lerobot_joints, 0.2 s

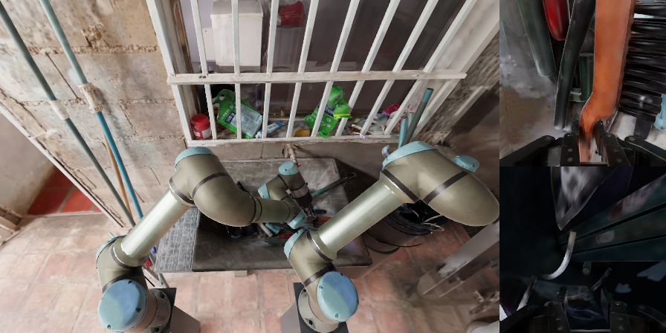R joints 24 -46 80 -121 -96 36, 379 -901 274, -12 2 -99, 97 -19 -12, 42. L joints 29 -38 84 -154 -123 28, 364 -377 259, -34 -49 -81, 94 -14 -31, 21. Camera -116 -37 1223, 64 -3 -77, -4 -100 1
{"right_j1.pos": 23.6, "right_j2.pos": -45.5, "right_j3.pos": 79.7, "right_j4.pos": -120.7, "right_j5.pos": -96.3, "right_j6.pos": 35.8, "right_grip.pos": 48, "left_j1.pos": 29.0, "left_j2.pos": -38.2, "left_j3.pos": 84.3, "left_j4.pos": -154.5, "left_j5.pos": -122.8, "left_j6.pos": 27.9, "left_grip.pos": 24}

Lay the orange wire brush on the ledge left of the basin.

{"right_j1.pos": 23.6, "right_j2.pos": -49.9, "right_j3.pos": 76.9, "right_j4.pos": -113.6, "right_j5.pos": -96.8, "right_j6.pos": 36.2, "right_grip.pos": 48, "left_j1.pos": 29.6, "left_j2.pos": -44.8, "left_j3.pos": 88.5, "left_j4.pos": -152.0, "left_j5.pos": -123.0, "left_j6.pos": 28.5, "left_grip.pos": 0}
